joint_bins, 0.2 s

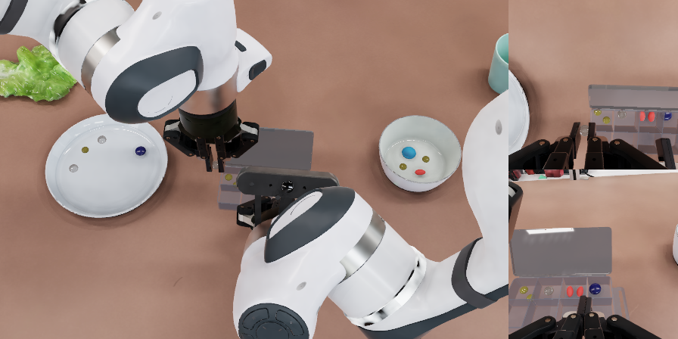R joints 34 44 28 -109 -101 123 138, 446 -15 29, 79 -4 -62, -5 -100 0, 1. L joints -33 35 -11 -104 9 138 -47, 485 89 59, 0 0 -100, -2 -100 0, 12. Camera -3 -6 854, 51 4 -86, 5 -100 -2

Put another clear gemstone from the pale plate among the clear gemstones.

128 128 128 128 128 128 128 1 118 144 127 153 132 119 125 1
